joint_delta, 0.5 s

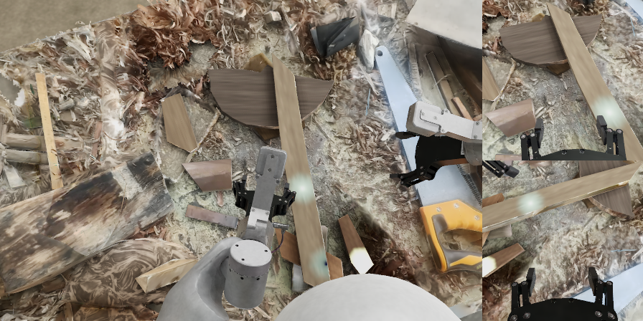R joints -14 102 -25 -115 56 5 28, 317 -267 162, 27 55 -79, 90 -44 0, 70. L joints -6 22 57 -120 -57 48 56, 336 -23 120, 61 -31 -73, -44 -90 1, 70. Camera 127 79 1162, 25 -7 -97, -27 -96 0

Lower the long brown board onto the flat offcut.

R500500500500500500500501 L462647464438469519360501
